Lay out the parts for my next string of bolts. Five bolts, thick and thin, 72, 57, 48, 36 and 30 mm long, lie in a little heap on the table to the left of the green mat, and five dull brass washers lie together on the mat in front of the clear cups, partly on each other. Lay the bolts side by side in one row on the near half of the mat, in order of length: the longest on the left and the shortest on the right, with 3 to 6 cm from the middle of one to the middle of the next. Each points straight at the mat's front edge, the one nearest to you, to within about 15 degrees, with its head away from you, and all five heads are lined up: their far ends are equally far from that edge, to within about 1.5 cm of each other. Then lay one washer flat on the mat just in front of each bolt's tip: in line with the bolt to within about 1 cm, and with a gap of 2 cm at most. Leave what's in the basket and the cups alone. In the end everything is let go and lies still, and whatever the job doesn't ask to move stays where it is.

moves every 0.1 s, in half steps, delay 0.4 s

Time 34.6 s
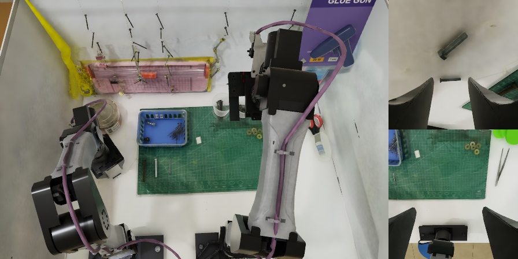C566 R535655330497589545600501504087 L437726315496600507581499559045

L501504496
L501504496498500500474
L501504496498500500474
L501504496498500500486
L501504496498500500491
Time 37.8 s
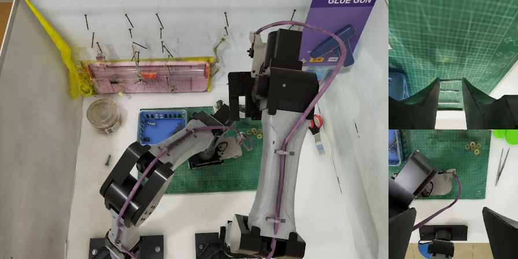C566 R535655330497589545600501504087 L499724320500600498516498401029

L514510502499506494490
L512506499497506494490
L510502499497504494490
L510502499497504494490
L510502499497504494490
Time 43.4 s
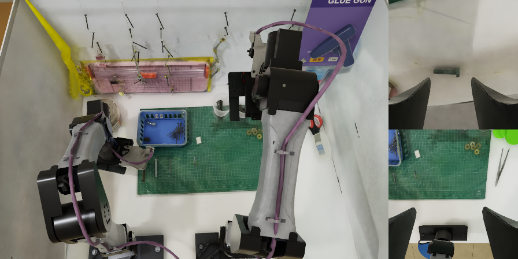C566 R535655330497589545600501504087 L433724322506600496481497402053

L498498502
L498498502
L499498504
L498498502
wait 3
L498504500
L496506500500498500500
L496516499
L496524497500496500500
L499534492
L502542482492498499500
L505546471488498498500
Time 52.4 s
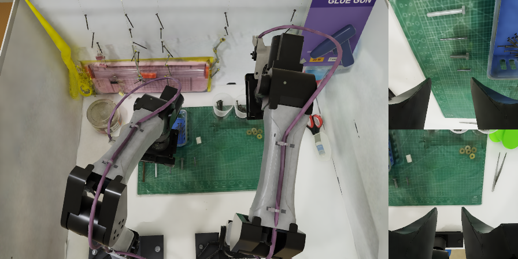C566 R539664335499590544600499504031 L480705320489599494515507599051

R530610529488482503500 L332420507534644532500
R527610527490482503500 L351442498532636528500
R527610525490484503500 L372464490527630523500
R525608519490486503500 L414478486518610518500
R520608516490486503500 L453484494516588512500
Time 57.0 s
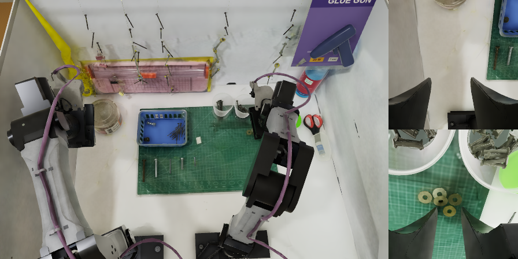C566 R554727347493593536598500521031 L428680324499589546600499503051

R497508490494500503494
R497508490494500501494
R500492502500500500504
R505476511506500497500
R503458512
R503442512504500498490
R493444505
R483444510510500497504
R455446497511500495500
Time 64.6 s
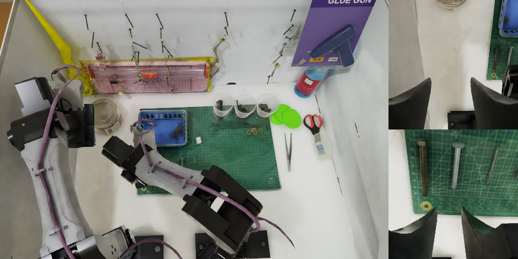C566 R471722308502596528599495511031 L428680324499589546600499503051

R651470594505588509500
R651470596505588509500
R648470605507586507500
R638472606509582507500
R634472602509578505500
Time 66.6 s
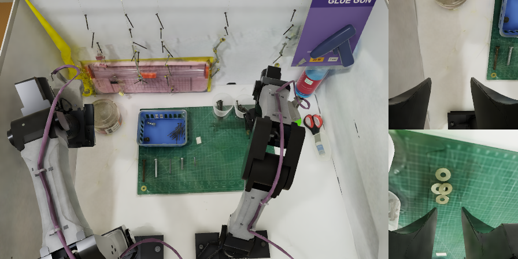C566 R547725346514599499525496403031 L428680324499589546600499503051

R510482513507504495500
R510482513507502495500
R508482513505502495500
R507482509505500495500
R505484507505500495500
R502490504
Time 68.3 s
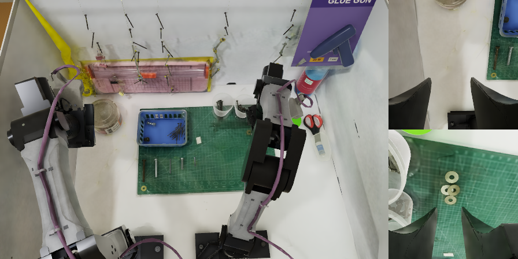C566 R549722349517598505521501402031 L428680324499589546600499503051

R490548471484500504500
R490544469484498504500
R490542471484498504500
R492542471484500504500
R492542471486500504500
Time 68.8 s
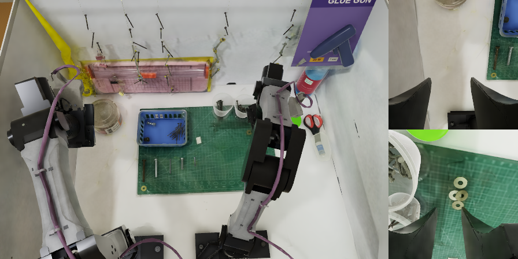C566 R550724352518598509521505402031 L428680324499589546600499503051

R493534477488500503500
R494518487492500503500
R497508494
R497508494
R497508494496500502478
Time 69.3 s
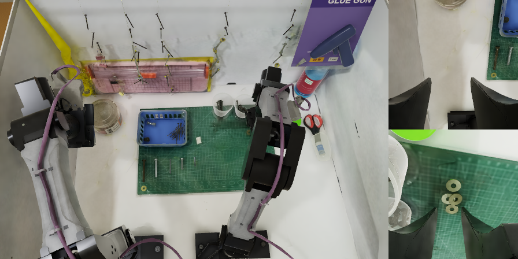C566 R549727349517598504521501402031 L428680324499589546600499503051

R497508494496500502478
R498508496498500502488
R496508499498500502494
R496508499498500502494
R498508498498500502494
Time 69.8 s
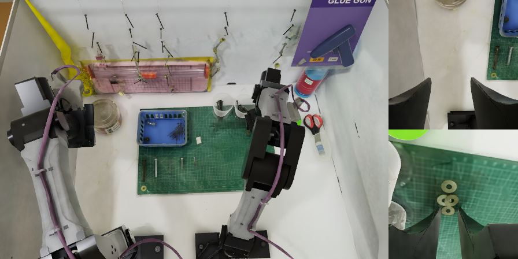C566 R549728348517598503521499402019 L428680324499589546600499503051

R501494508504500500504
R502480520508500499500
R502464520508500499490
R502446520508500499490
R489448509506494499504
R478456501508490499500
R447460482506478499500
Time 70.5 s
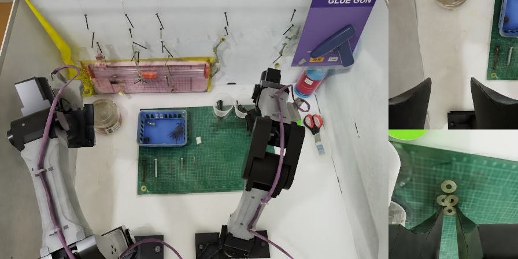C566 R549728348517598503521499402016 L428680324499589546600499503051

R423460461504468501500
R393460449506454501500
R378462443508446501500
R359464439510438503500
R351468436512432502500
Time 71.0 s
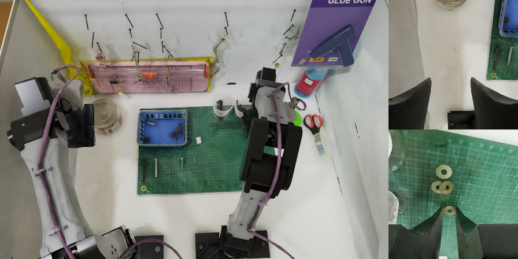C566 R544726345516599500526495404016 L428680324499589546600499503051

R342470431513430504500
R340472427511430505500
R344474429511434507500
R348474430509438507500
R363476438509448507500
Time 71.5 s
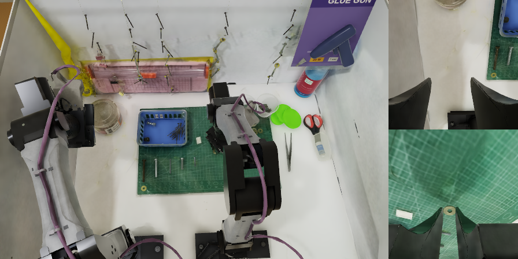C566 R516724330515599504562494421016 L428680324499589546600499503051

R374474445509454509500
R397478462507466509500
R410484477507474509500
R438496491505486507500
R458502501505492507500
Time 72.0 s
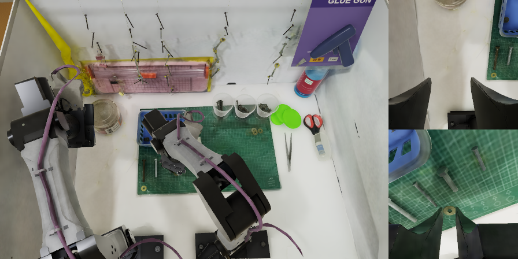C566 R485724313511599511591494460016 L428680324499589546600499503051

R471506510505498509500
R477508509505498509500
R484506504505498507500
R494506497
R495502495
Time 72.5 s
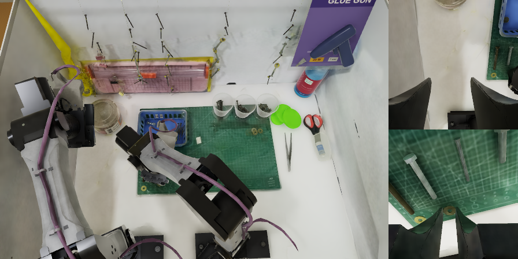C566 R474726307509599513597495474016 L428680324499589546600499503051

R495502495
R495502495
R495502495
R495502495
R495502495
R495502495
R495502495500500502490
R495502495500500502516
R495500495500498502517
R496500497500500502513
R494500497
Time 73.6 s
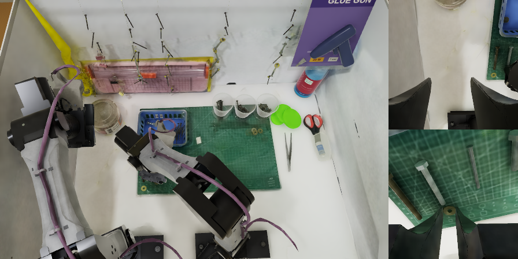C566 R472728308507599515597498474016 L428680324499589546600499503051

R484484504505498507500
R477470511507500511500
R477448511507500511500
R477424511507500511500
R492424517507504509500
R503432524507508511500
R536446532505518509500
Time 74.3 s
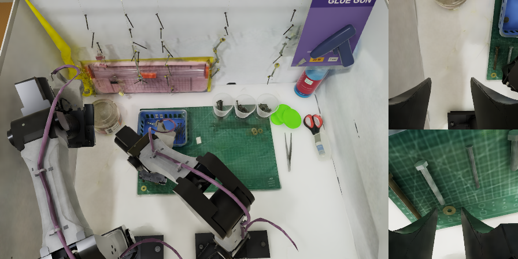C566 R472728308507599515597497474031 L428680324499589546600499503051

R563456541503528508500
R589462555503540510500
R608470557501546510500
R629476563499552508500
R639476567499554508500
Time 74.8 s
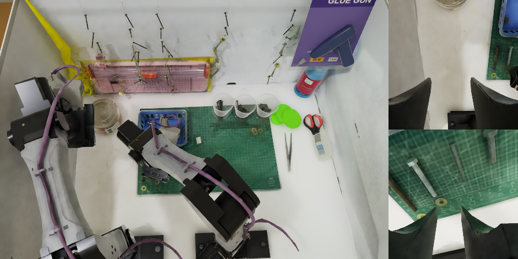C566 R477722310510599513595495468031 L428680324499589546600499503051

R650476572501556510500
R654476576501558510500
R651476584503558510500
R648478591505556509500
R642478587505554509500
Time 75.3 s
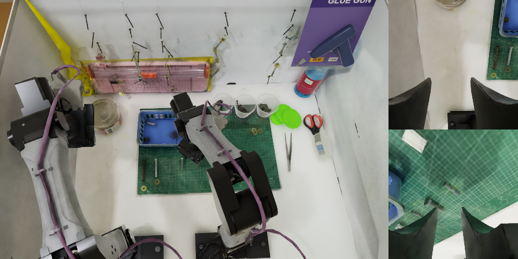C566 R503721323512599506574496432031 L428680324499589546600499503051

R635476582505552509500
R618478576507548507500
R606476572509546507500
R582476558511538505500
R569476550511532505500
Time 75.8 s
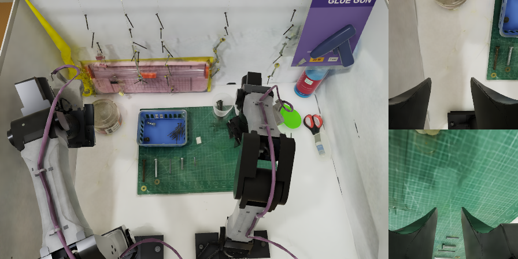C566 R537721338509600498535495407031 L428680324499589546600499503051

R540486533508520503500
R523496523508512503500
R507500511508506501500
R505502507508504501500
R502498500506504501500
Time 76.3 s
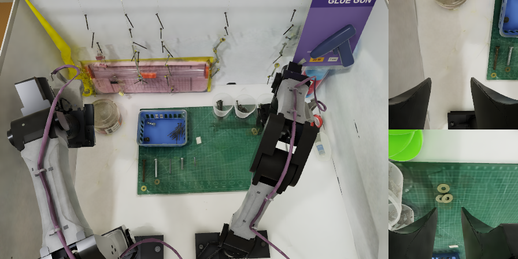C566 R556721348506600496509495401031 L428680324499589546600499503051

R502492498
R504486501504502501500
R504484503506502501500
R505484505506502501500
R504484503
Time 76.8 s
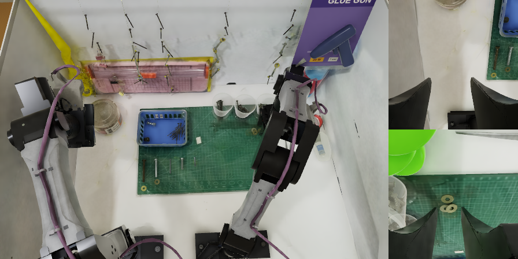C566 R557725349505600496506496400031 L428680324499589546600499503051

R502484504
R502484504
R500484504
R500486504
R502488504
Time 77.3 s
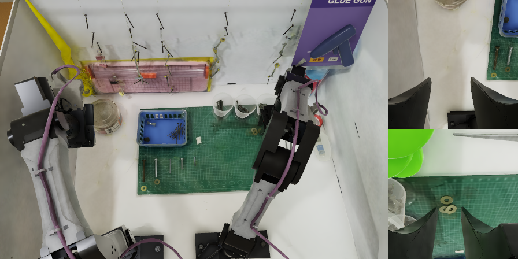C566 R557725349504600497505496400031 L428680324499589546600499503051

R502494502
hold
hold
hold
R502506500
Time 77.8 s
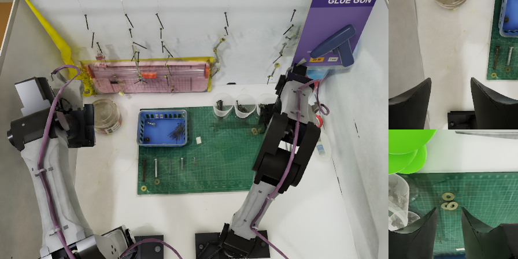C566 R557723349504600499505498400031 L428680324499589546600499503051

R502514498
R502526498
R499538492
R497538490
R497538488494500503500
R497530490494500503500
R497526490492500503500
R495524491492500503500
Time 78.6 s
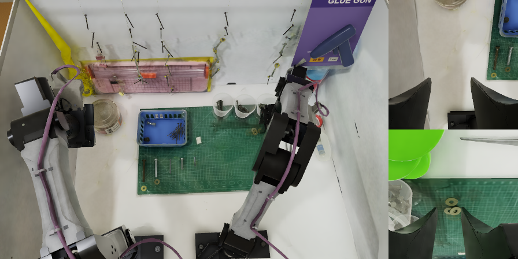C566 R558725350505600501504501400031 L428680324499589546600499503051

R495524491492498503500
R495524491492500503500
R495524491492500503500
R495524491492498503500
R497522492494500503500
R497514494
R498508496
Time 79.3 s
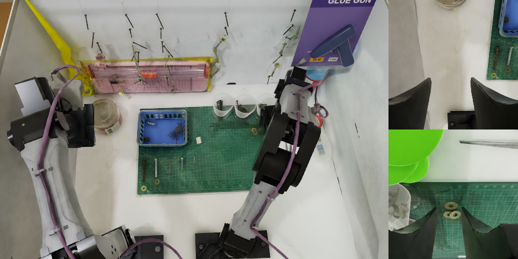C566 R558726350506600502504501400031 L428680324499589546600499503051

R498508496
R498508496
R498508496
R498508496498498500479
R498508496498498500479
R500506496498500500487
R500504498498500500494
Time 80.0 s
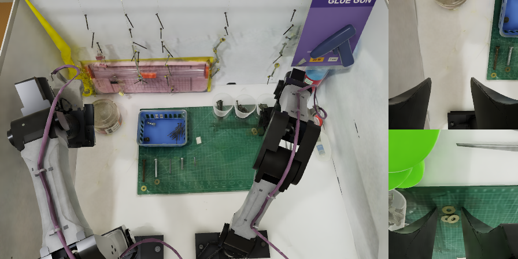C566 R558728349505600500504500400031 L428680324499589546600499503051

R500502498498500500494
R500504498498500500494
R505490507504500498504
R508476519507500495500
R508460519507500495490
R508442519507500495490
R495444511507494495504
R484450504507488495500
R455456481506474497500
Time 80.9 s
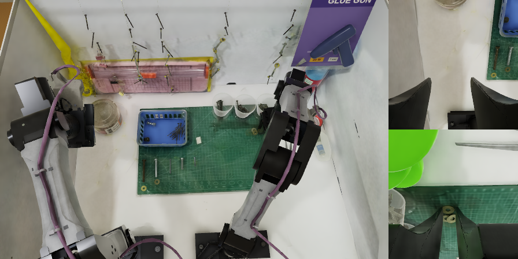C566 R558728349504600499504499400016 L428680324499589546600499503051

R425456463504462498500
R395456452506446497500
R383458450510438497500
R368462446514428498500
R360464441514422498500
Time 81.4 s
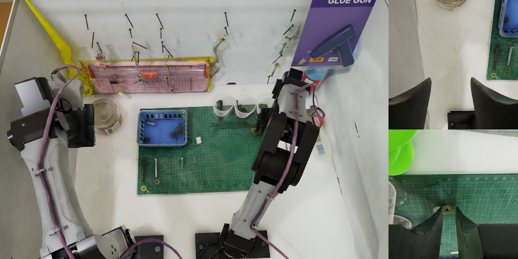C566 R553726346503600496510496401016 L428680324499589546600499503051

R349468434512418499500
R345470435512418501490
R349474436512422502504
R355474437512426502500
R368476444511434505500
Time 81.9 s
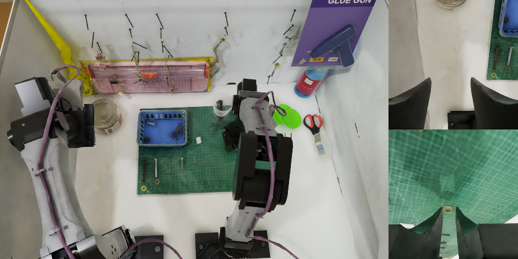C566 R526724331504600496551495414016 L428680324499589546600499503051

R379476450511442505490
R403480464511454505490
R418484474509464505504
R447494492509478507500
R463504507509488507500
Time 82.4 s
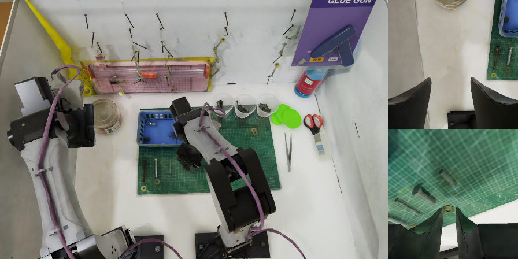C566 R495723315505600499588495453016 L428680324499589546600499503051

R477512511507494505500
R486518504504496501490
R494516499502496502504
R494510501
R494500503
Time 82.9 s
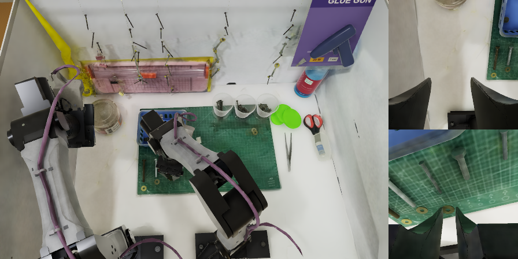C566 R483725310503600502596498471016 L428680324499589546600499503051

R492496503504498501490
R492496503
R492496503504498501504
R492496503
R493496505
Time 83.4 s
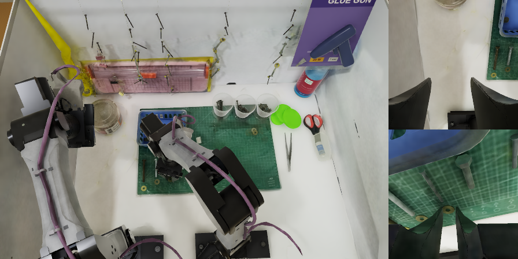C566 R483728310503600502596498471016 L428680324499589546600499503051

R492496503
R492496503
R492496503504498501515
R492496503504498501515
R494494503504498501511
R496494502
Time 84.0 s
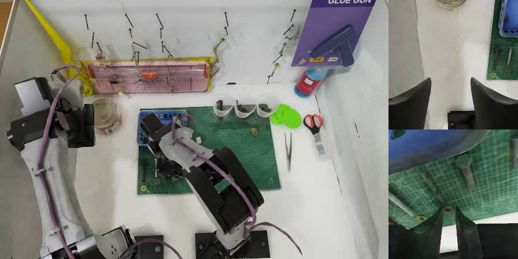C566 R483728310503600502596498471016 L428680324499589546600499503051

R489480511507498505500
R483466522511498507500
R483442522511498507500
R483418522511498507500
R497420527513496506500
R512434531513494506500
R545454539514486500500
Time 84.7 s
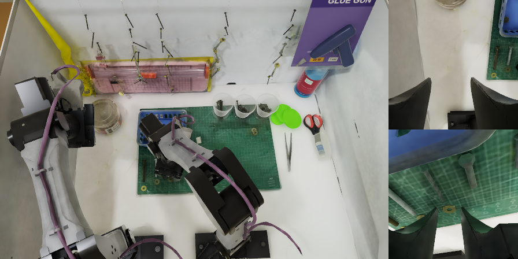C566 R482728310503600503596498472030 L428680324499589546600499503051

R572464547516480498500
R599466566522470497500
R618472574526462497500
R637478582530452494500
R649480582529446492500
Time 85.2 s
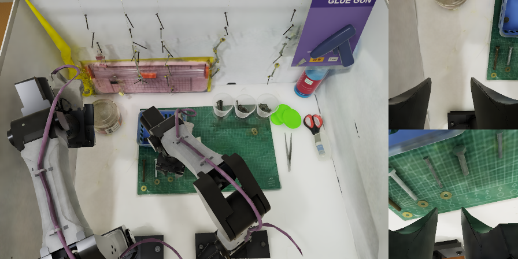C566 R485720312503600504597498475030 L428680324499589546600499503051

R655478584531440492500
R655478582530436494500
R645478577528436499500
R634480576529434503500
R614482579527438505500
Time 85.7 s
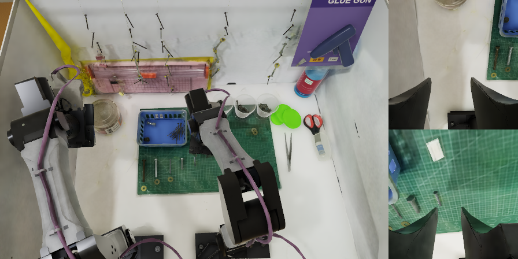C566 R510719329501598520599501490030 L428680324499589546600499503051

R601478580527442505500
R576476573525448505500
R560474565525456505500
R534484548521468505500
R518494532517478504500
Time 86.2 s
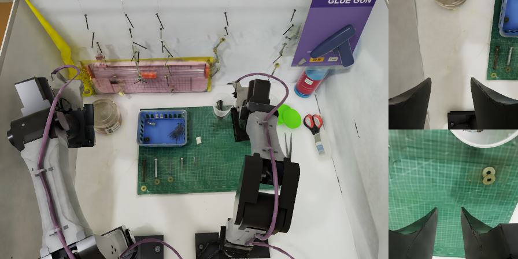C566 R541719342494594533599501517030 L428680324499589546600499503051

R507498521513484504500
R503502510510490503500
R500502504506494503500
R500500498502496504500
R500494500502496504500
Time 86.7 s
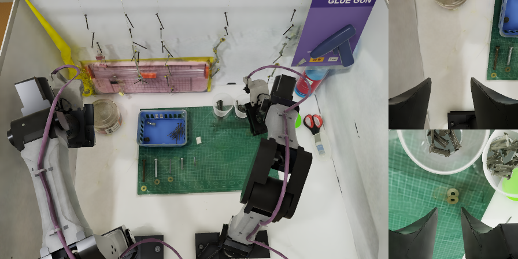C566 R550720350485591539594501535030 L428680324499589546600499503051

R500494502502496504500
R500494502502496504500
R500494502502496504500
R502494502
R502494502
R500494502
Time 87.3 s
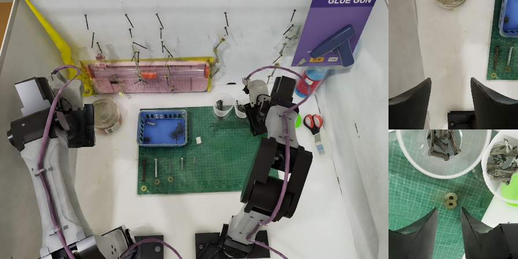C566 R550721350484590541593500537030 L428680324499589546600499503051

R500494504
R502494504
R502494504
R503494506
R503494506
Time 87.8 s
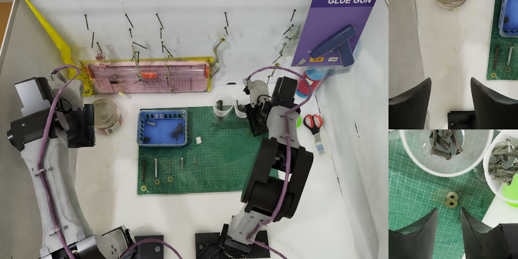C566 R550721350482590541592501538030 L428680324499589546600499503051

R503494506
R502496504
hold
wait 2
R500506498
R500514496
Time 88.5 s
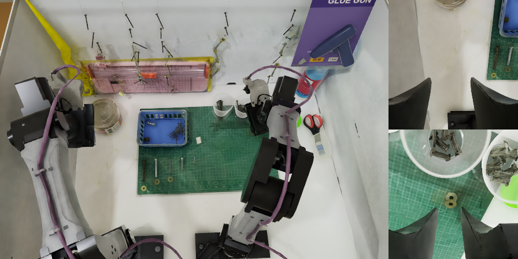C566 R550721351482589541592501539030 L428680324499589546600499503051

R500526496
R499540492
R496550482
R493552477492500503500
R493540479492500503500
R494528481494500503500
R494524483
R492522483
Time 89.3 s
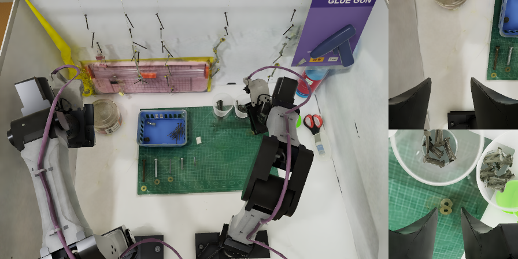C566 R551723353483588544592499538030 L428680324499589546600499503051

R492522483
R492522481
R492518485
R495510493
R498504498
R498504498
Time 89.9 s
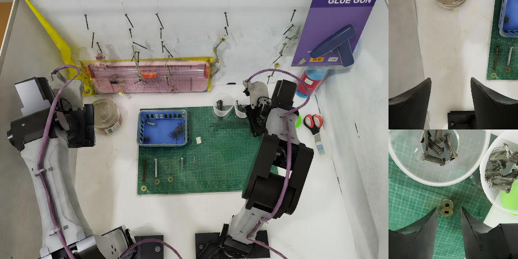C566 R551725351483589543592499538030 L428680324499589546600499503051

hold
R498504498
R498502496
R498502498
R498502498
R498502498
R498502498
hold
R498502498
R498502498
R500502498
R500502498
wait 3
R498502498500500500480
R498502498500500500480
R498502496498500500488
R500502496498502502494
R500502496498502502494
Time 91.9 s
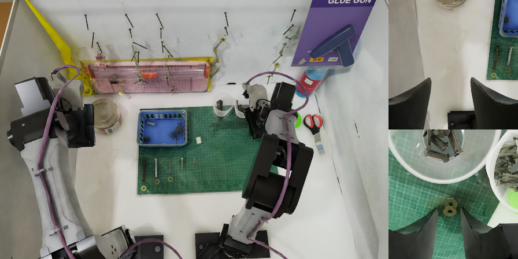C566 R551727350482589542592500538026 L428680324499589546600499503051

R498502496498500502494
R501486506504500500490
R504470518508500497490
R504454518508500497504
R506440517508500497500
R495442511510502497500
R487444510511502495490
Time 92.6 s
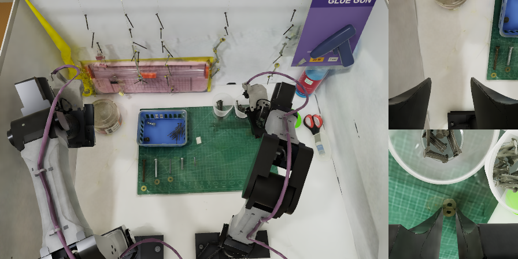C566 R551727351483589543592500538016 L428680324499589546600499503051

R457446491511502495490
R430454468509502495504
R406458453509506495500
R397460452511510493500
R387460449513512492490
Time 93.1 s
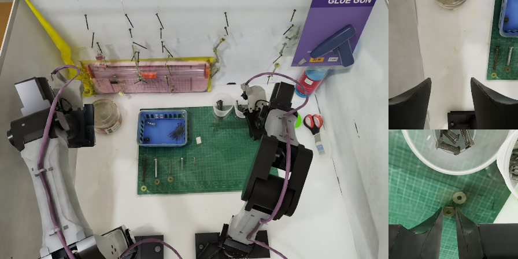C566 R547726347480590538592504539016 L428680324499589546600499503051

R381462448515514492490
R381464446515518492504
R383466450515522494500
R394468461516526496500
R405468467516528498490
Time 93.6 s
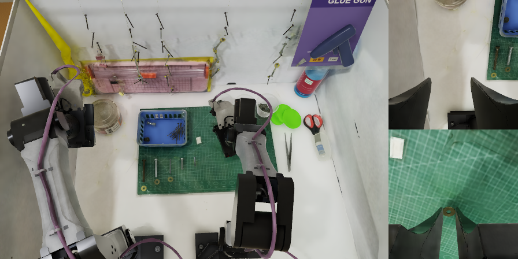C566 R522724331477591535590506544016 L428680324499589546600499503051

R427472483518528498490
R443474493518526500504
R469484508518524500500
R484494520518520500500
R497502527516518500490
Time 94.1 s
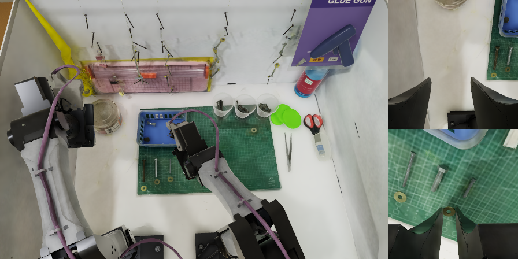C566 R496724315479592533589503546016 L428680324499589546600499503051

R499506526514512500490
R499500526514510500504
R499496526514508500500
R502496520512506499500
R504498518510506497490
